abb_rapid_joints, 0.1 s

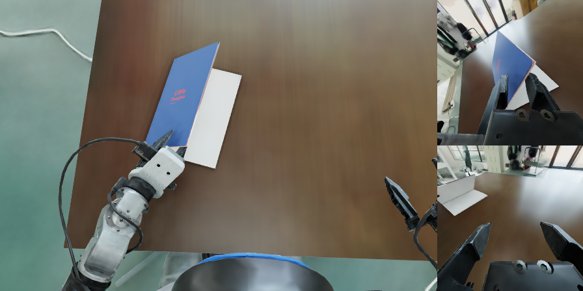R joints 7 -21 -55 -36 8 51 75, 220 -283 146, 86 34 -39, 36 -93 -1, 82. L joints 8 39 -8 -41 -5 28 -13, 284 111 90, 85 -43 -30, -53 -76 -39, 24. Camera 90 30 713, 28 1 -96, 3 -100 0
T_ROB_R: MoveAbsJ [7.4,-21.5,-55.1,-36.1,7.6,51.4,74.6], vmax, fine, tool0;
T_ROB_R: g_MoveTo 81.9;
T_ROB_L: MoveAbsJ [8.3,39.0,-8.5,-40.6,-4.7,28.0,-12.8], vmax, fine, tool0;
T_ROB_L: g_MoveTo 23.8;

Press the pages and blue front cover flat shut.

T_ROB_R: g_MoveTo 82.2;
T_ROB_L: MoveAbsJ [5.3,42.2,-23.5,-33.7,13.9,20.0,-9.4], vmax, fine, tool0;
T_ROB_L: g_MoveTo 23.7;
